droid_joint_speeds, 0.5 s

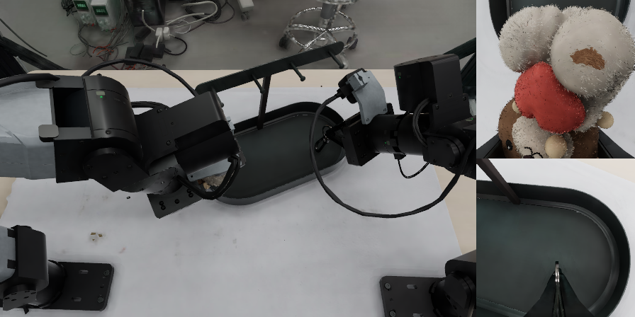R joints 22 69 26 -4 -18 -7, 263 -148 65, 48 52 -70, 63 -77 -14, 2. L joints -68 75 52 -55 -20 -1, 149 101 101, 39 -5 -92, -83 -44 -33, 52. Camera -80 -1 554, 50 3 -86, 4 -100 -1

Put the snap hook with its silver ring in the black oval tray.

[-0.10, 0.18, 0.20, -0.24, -0.14, 0.27, 1.00, 0.00, 0.00, 0.00, 0.00, 0.00, 0.00, 0.50]
